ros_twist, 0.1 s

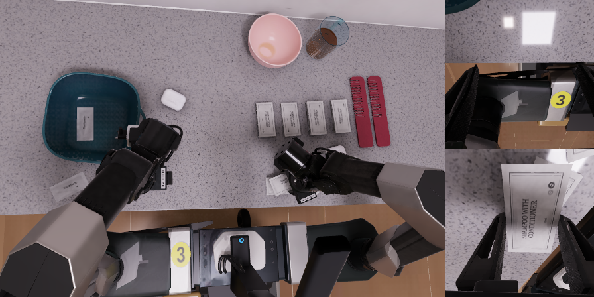R 181 -127 40, 0 -1 -100, -94 -35 1, 46. L 186 240 123, 1 0 -100, 1 -100 0, 93. Camera 152 197 857, 14 -18 -97, -2 -98 18

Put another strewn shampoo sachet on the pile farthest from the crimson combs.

right_twist: {linear: {x: 0.091, y: 0.023, z: 0.015}, angular: {x: 0.01, y: 0.02, z: 0.69}}
right_gripper: {position: 0.035}
left_twist: {linear: {x: 0.000, y: 0.000, z: 0.000}, angular: {x: 0.00, y: 0.00, z: 0.00}}
left_gripper: {position: 0.094}
